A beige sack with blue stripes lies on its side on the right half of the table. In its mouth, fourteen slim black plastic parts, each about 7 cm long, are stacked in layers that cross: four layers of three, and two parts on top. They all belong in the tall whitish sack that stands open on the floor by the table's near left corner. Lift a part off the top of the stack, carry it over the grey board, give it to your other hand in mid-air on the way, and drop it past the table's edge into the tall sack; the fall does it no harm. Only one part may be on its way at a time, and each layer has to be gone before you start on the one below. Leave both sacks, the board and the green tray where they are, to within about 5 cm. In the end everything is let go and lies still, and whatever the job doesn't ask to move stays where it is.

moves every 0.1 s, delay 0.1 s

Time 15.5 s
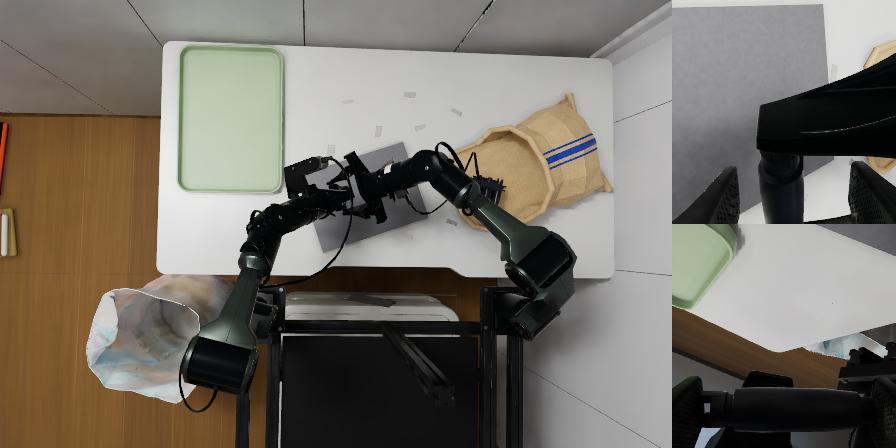C586 R515735272428567482547528416071 L517734275558575532574435516045

L500504496
L500502497
L500501498
hold
hold
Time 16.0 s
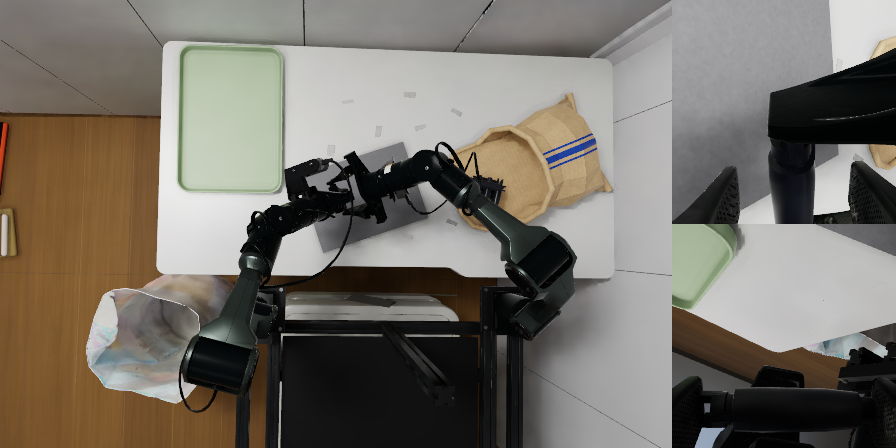C586 R515735272428567482547528416071 L516735274558575531575436516045

hold
L500500500500499500460
L500500500500499500460
L500500500500499500471
L500499501500499500488
L500499500500500500488
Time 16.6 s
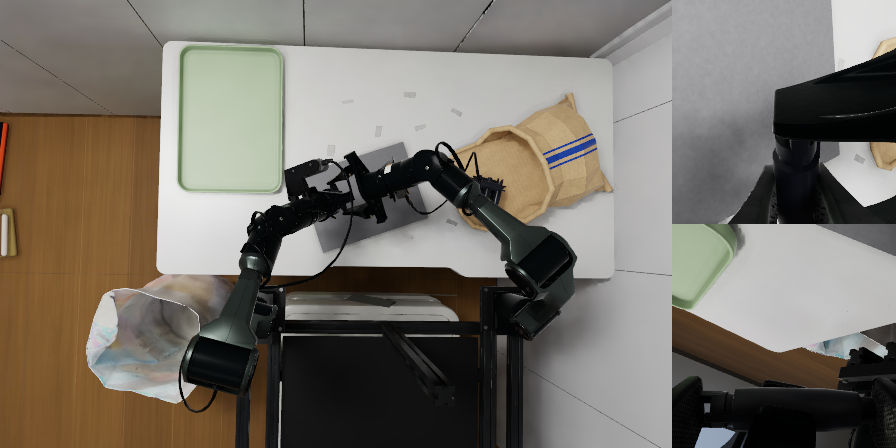C586 R515735272428567482547528416071 L516735273558575531575436517014

L500499500500500500488
hold
hold
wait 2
R502500501501500500530 L495499498
R505500502501500500530 L489498496
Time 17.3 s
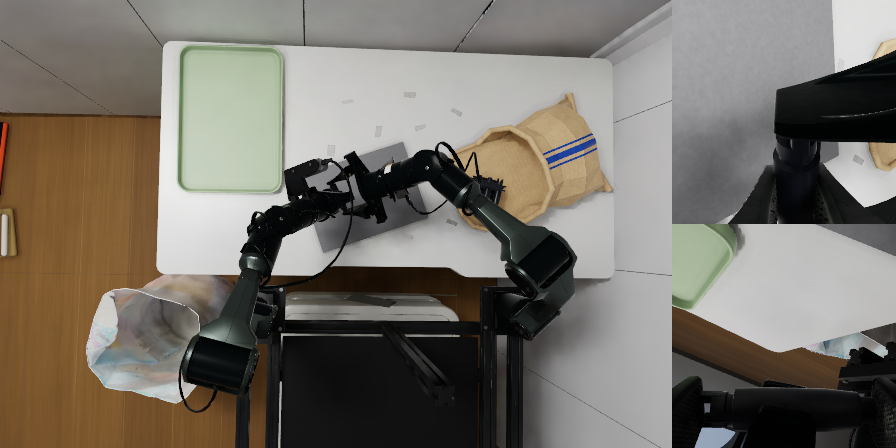C586 R515735272428567482547528416073 L516735273558575531574436518014

R510501504500500500524 L477499495
R514503504500500500505 L468502493
R521505505 L462504493
R526506506 L461504494499501500490
R529506506500499499500 L460505495498499501490
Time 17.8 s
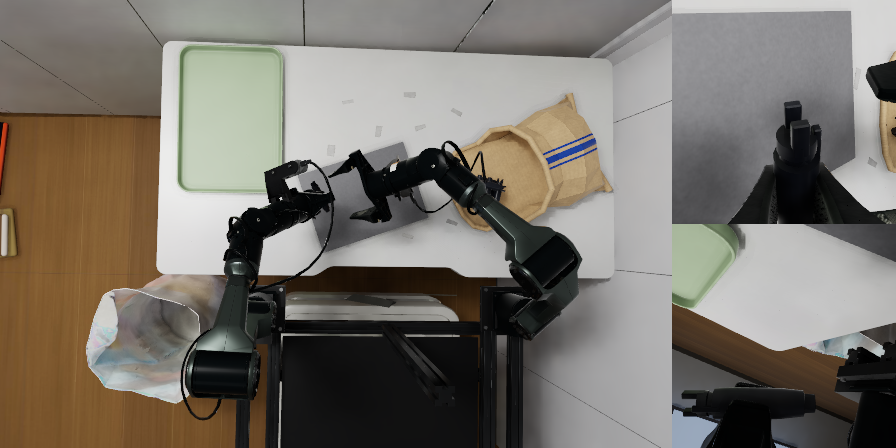C586 R519735273427566483546529416099 L503735273557576533575436518014

R530506505 L460505495497498502490
R530507503501498497500 L460506494496497502490
R530508502502498496500 L460506494495496503490
R531508501504496494500 L459506494494495503490
R532509502505495492500 L458506495493493503490
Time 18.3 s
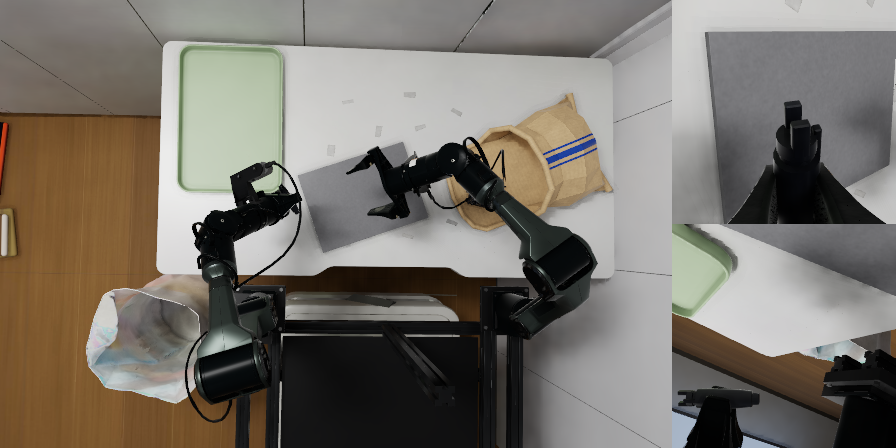C586 R528735275428567483548530417099 L487737272552579533576440525014

R533510502506494491500 L458506495493493504490
R534511501506494490500 L459506494493492504490
R534511501506493490500 L459505492493492503490
R535511501506493489500 L459506491493491503490
R535510501506493489500 L459506489493491503490
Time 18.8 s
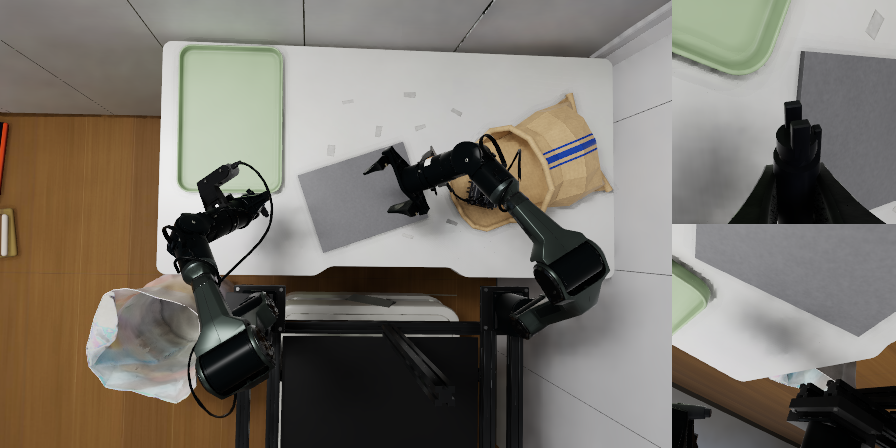C586 R540737276438576483558531425099 L468740269541586532576449540014

R535510501506494489500 L459506488492491503490
R535510501506494490500 L459506486492491503490
R535511501506493490500 L460506485493491503490
R535511501506493489500 L461507483493491503490
R534511501506493489500 L462507482493491503490
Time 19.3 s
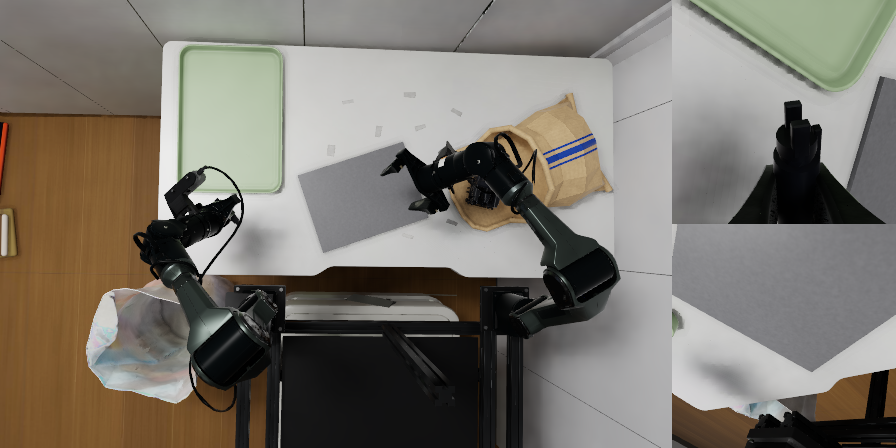C586 R550738276447584486567530432099 L453742265532590529574457552014

R535510501507493489500 L462507480493491503490
R535510502507493489500 L462506479493491503490
R535510502506494489500 L463506478493491504490
R535510502506494490500 L464507476493491504490
R535509501506493490500 L465507474493490504490
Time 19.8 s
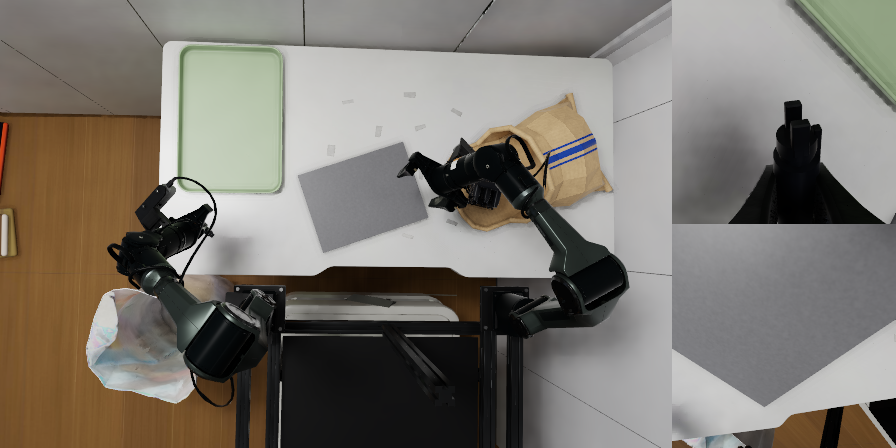C586 R561739277459591490576528441099 L437745257523595523569467564014

R535509501506493489500 L464508473493490504490
R535509502507493489500 L464508472493490504490
R535509502507493489500 L464507471493490505490
R535509503507494489500 L466507470494490505490
R535509504507494490500 L467507469494490505490
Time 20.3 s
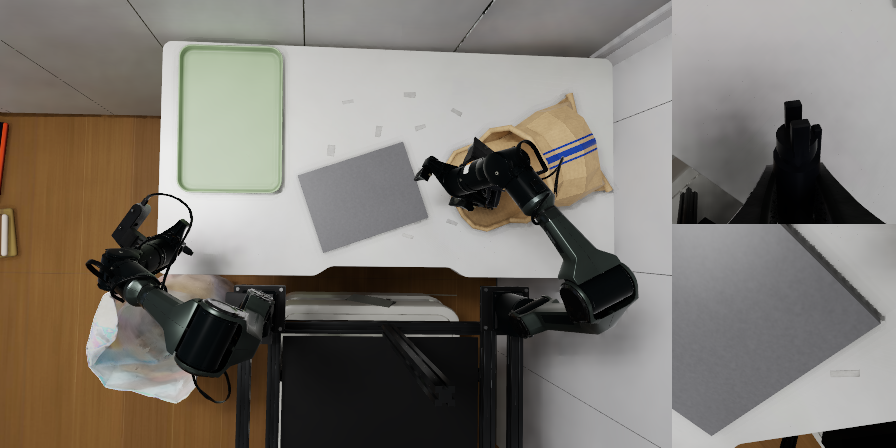C586 R572741277471595494584522450099 L424747246515598516562478575014

R535509505507494490500 L468508467494490505490
R534509505507493490500 L469507466493490505490
R534509505508493490500 L471507464493490505490
R534509505508493490500 L472507464493490505490
R534509506508494490500 L473507462494490505490
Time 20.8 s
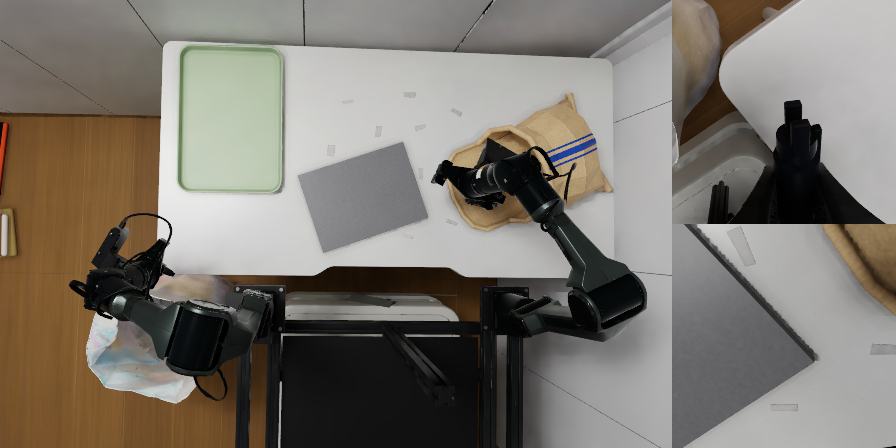C586 R584742278482598500590516459099 L413750233506599509553489584014

R533509506508494489500 L474507462494490506490
R533510506508493489500 L475507461494490506490
R533511506508493490500 L476507460493490506490
R533512506508493490500 L478506459493490505490
R532512505508493490500 L479506458493490505490
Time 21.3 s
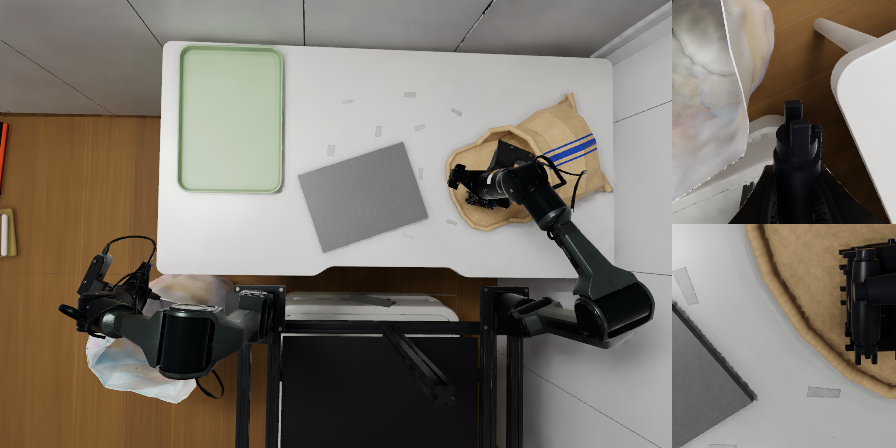C586 R595745279494599508594509467099 L404753218498600500542500591014

R531513505507493491500 L480506458494490505490
R531514505506494492500 L481506458495491505490
R529514505505495493500 L482506458495493505490
R526513505504496494500 L484505461496494504490
R520510504504496495500 L488504470497496503490
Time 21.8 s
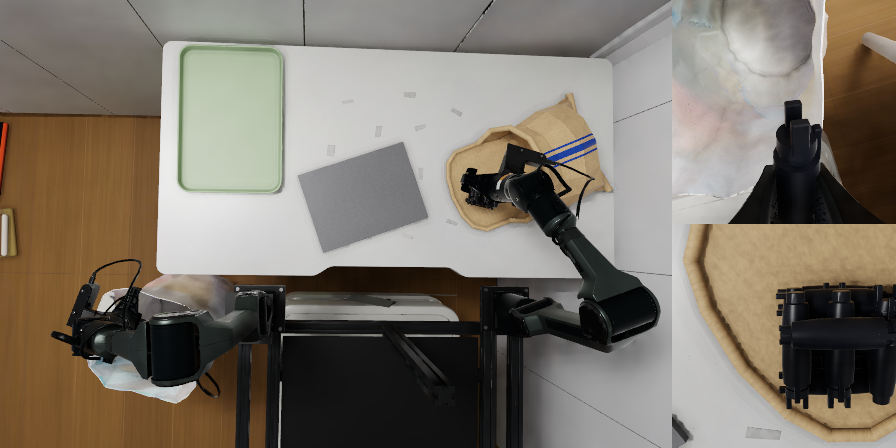C586 R606750280503599515597501474099 L396756200492599492530510595014

R516509503503497497500 L490503475498498502490
R514508502502497498500 L491503478
R513507502501498498500 L492503480499499501490
R511506501501498498500 L492503482
R509506501501498498500 L493503485
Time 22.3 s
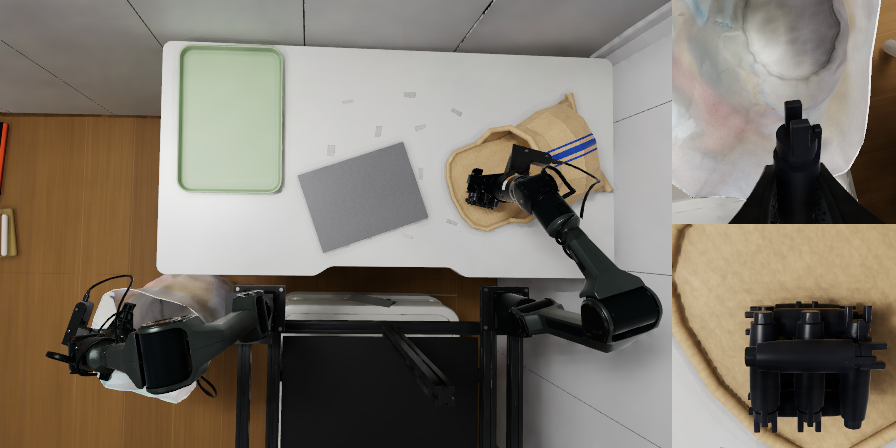C586 R610751281504598517597501475099 L394757193491599490527512595014

R508506500501498498500 L495502488
R509506500501498498500 L495501490
R509506500 L495502489
R509506500 L495502488
R509505500 L495502488
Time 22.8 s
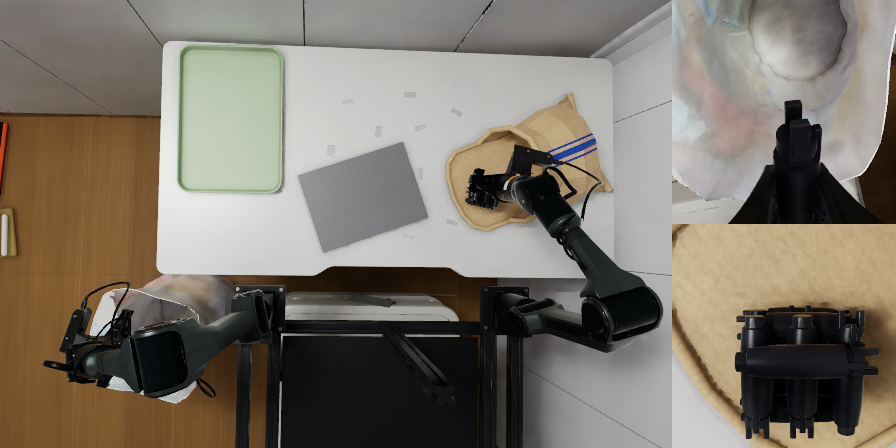C586 R611752281504598518597501475099 L393757189491599489528513595014

R508505500 L496501491
R507505500 L496501494
R506504500 L497501496
R506504500 L497501497
R506504500 L497501497
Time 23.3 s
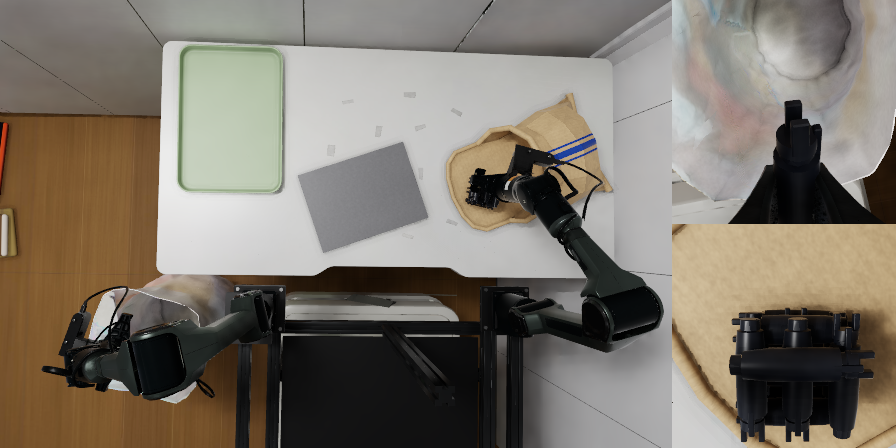C586 R612752281504598518597500476099 L392757188491599489528513595014

R505504500 L497501497
R503503500 L498501497
R501502500 L499501498
hold
hold
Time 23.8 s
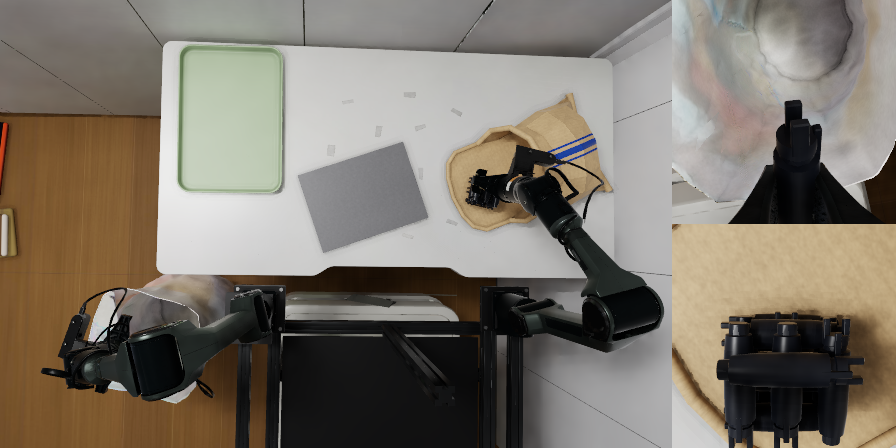C586 R613753281505598519597499477099 L392758187491599489527513595014

hold
R500505500 L500500501500499500532
R500508501 L500500501500499500532
R501512501 L500500500500500500523
R501513502 L500500500500500500505
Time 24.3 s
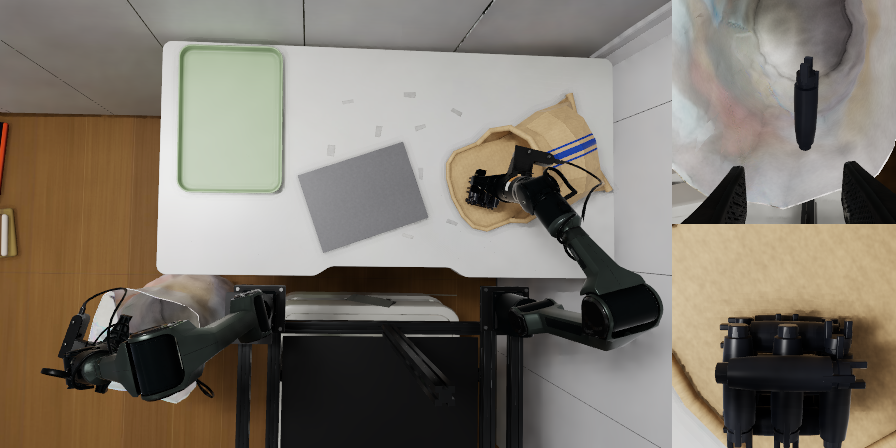C586 R613754281505598519597499478099 L392758187491599489527513595042

R501512501
R500511501
R500509501
R501509502
R501509502
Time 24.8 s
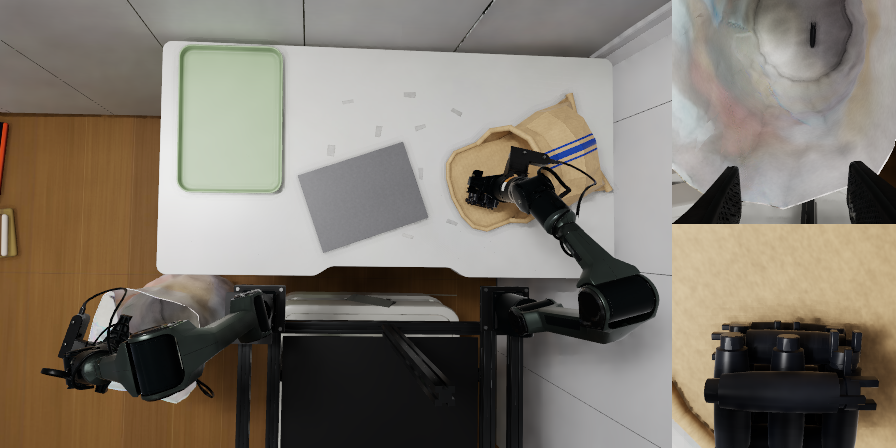C586 R613759282505598519598499479099 L392758187491599489527513595044

R501508501
R500505500
R500502500
hold
hold
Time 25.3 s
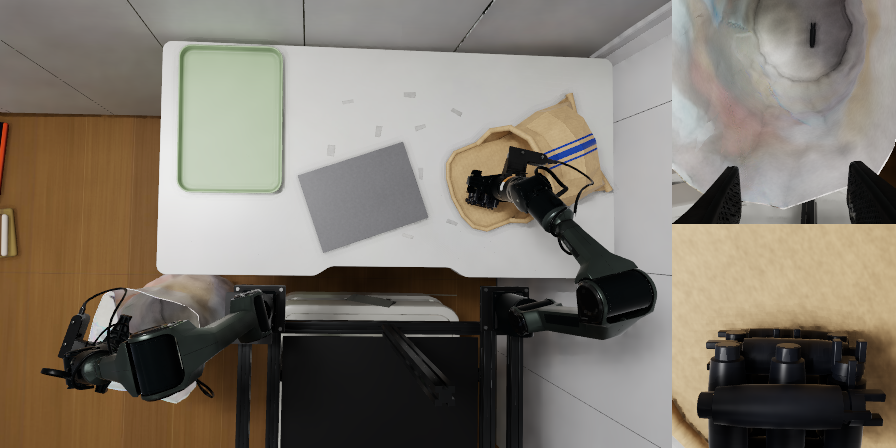C586 R613761282505598519598499479099 L392758187491599489527513595044

R500501500499501500460 L502498508
R500501500499501500460 L504497515
R500500500500500500460 L508495527501501499500
R500499500500500500460 L512494536501502498500
R500499500500500500460 L517493541502504497500
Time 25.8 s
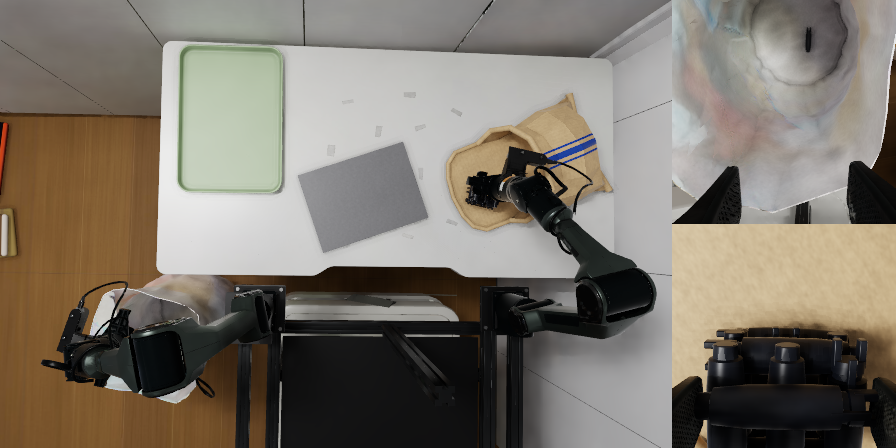C586 R613761282505598518598499478071 L391756193489599490528513595044

R500499500500500500460 L519493542503504496500
R500495500 L522493542505505494500
R500491500 L522493542506506493500
R499482500 L524493542506507493500
R498473502 L525493542506509493500
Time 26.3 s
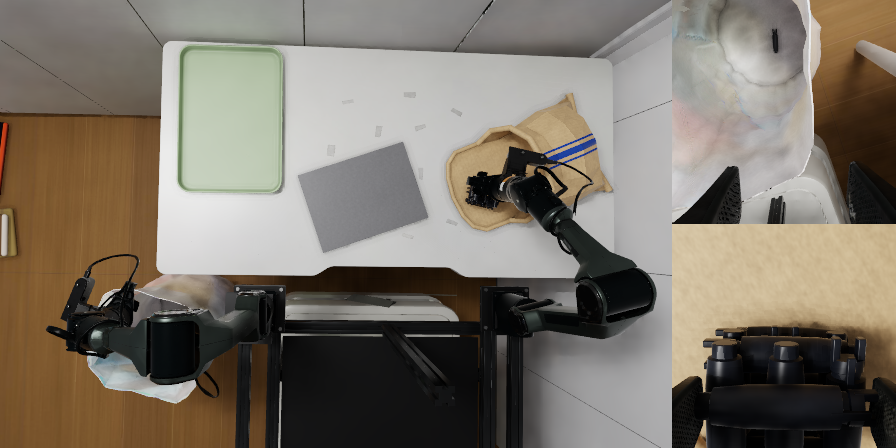C586 R614761282506598518598498478071 L396753209492600495535507593044

R491468502501501501490 L527493541507509493500
R485468500500501502490 L528492540507510493500
R477473498498502504490 L529492539507510492500
R472478496497503506490 L530492539506510492500
R468483495496505508490 L531492538506510492500
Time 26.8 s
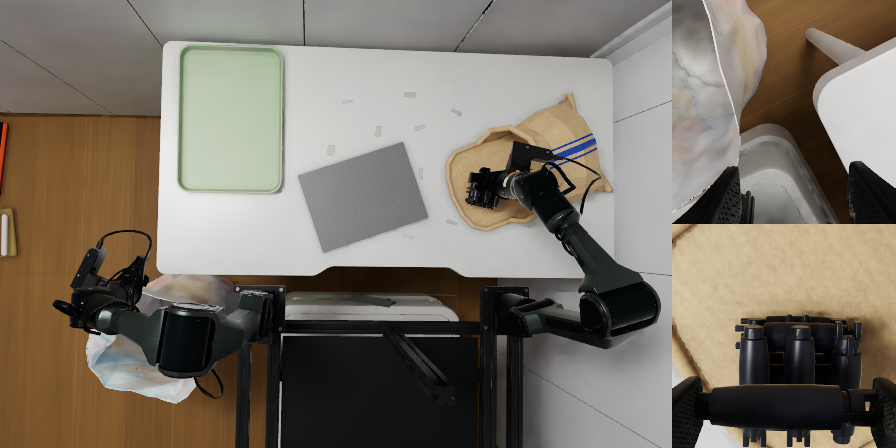C586 R609751282505599516597499476071 L404750227500600506547495588044

R466486495495506509490 L532491537506510493500
R465488495494507510490 L533491535507510493500
R465491495493507510490 L535491534507510493500
R465494494492507511490 L537492532506510492500
R464494493491507511490 L538492532506510492500
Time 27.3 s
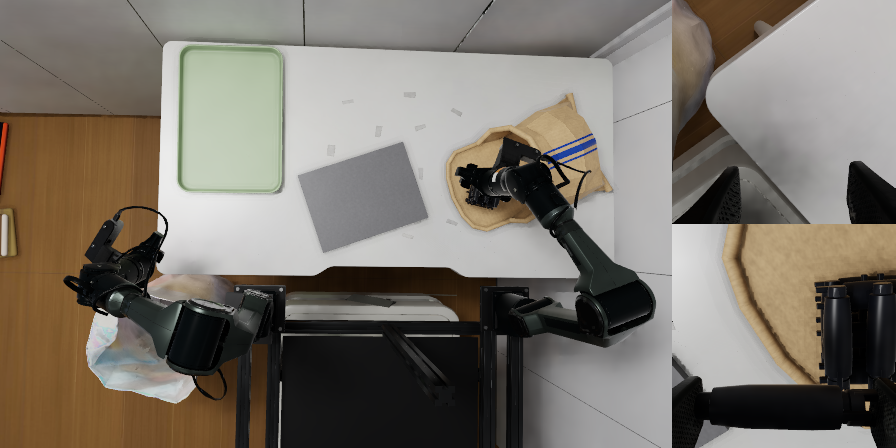C586 R598747281495599510594508468071 L413746240507599514557485581044

R464494493491506511490 L539491530506510492500
R464493493492506510490 L540491529506510493500
R464493493492507510490 L542491526506510493500
R464493494492507511490 L543491525506510493500
R464493494491507511490 L544491523506510492500
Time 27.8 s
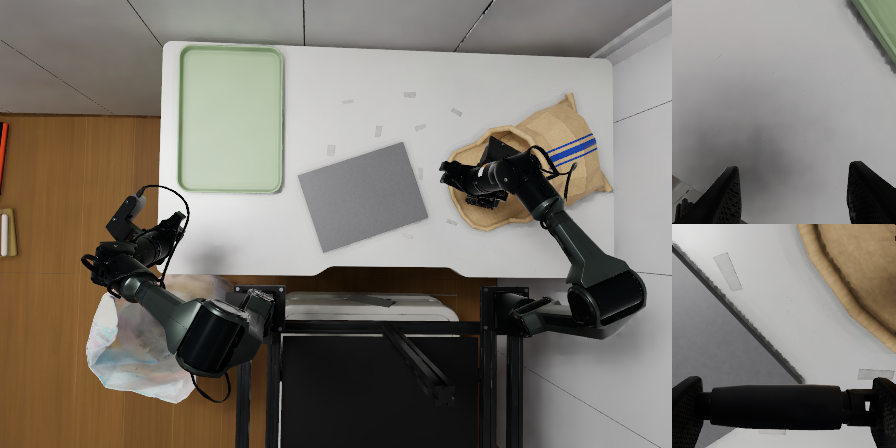C586 R585745280482598501589516458071 L426742253516597521565474571044

R463493493491506511490 L544490522506510492500
R463493493491506511490 L546490520506510492500
R463493493492506511490 L547491518506511493500
R464492493492507511490 L547491516506511493500
R464492493492507511490 L548491514506511493500
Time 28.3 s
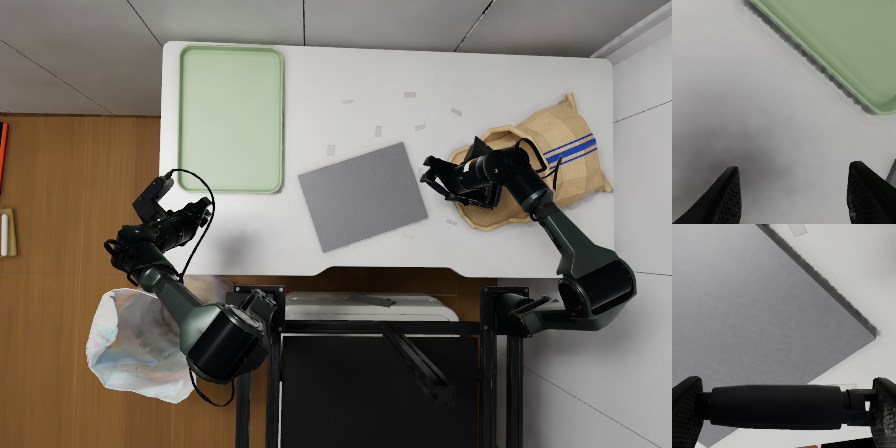C586 R571743278469595493582523447071 L441738263526593526571463560044

R463492493491507511490 L548491512506510492500
R463492493491506511490 L549491511506510492500
R463491493491506511490 L549491509506510493500
R463491493492506511490 L549491507506511493500
R463490493492506511490 L549491505506511493500
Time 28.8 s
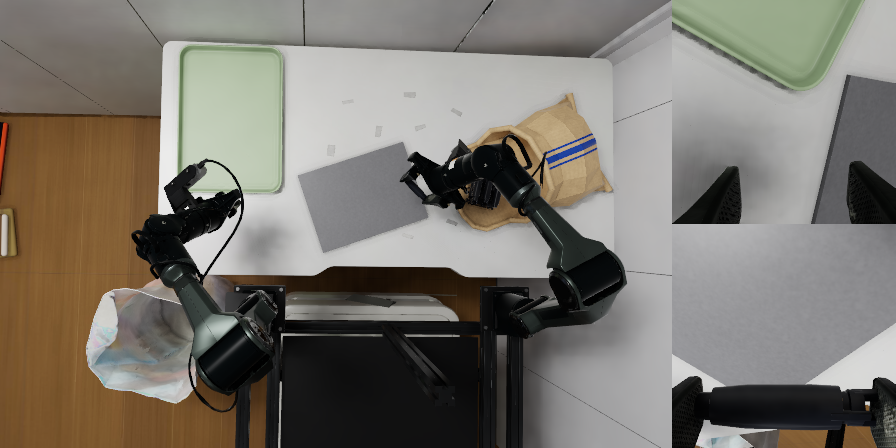C586 R557741277454588487571528436071 L460734269538587531575452545044

R463490494492507511490 L549491505506510493500
R463490495492507511490 L549491503506510493500
R463491496493507511490 L547492503506510494500
R462491496493507511490 L546492502506509494500
R462490497493507512490 L546492501506509494500
